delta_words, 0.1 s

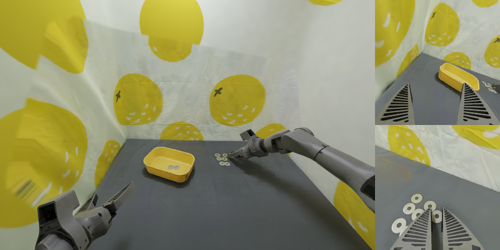R 258 566 704, -37 70 61, 85 0 52, 23. L -238 420 333, -1 36 93, 94 -31 13, 119. Base. Camera 584, 0 47 88, 100 0 0

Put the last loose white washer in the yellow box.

R left 17 up 27 near 1 tipaway 2 tipleft 1 close 5 L right 0 B500500500
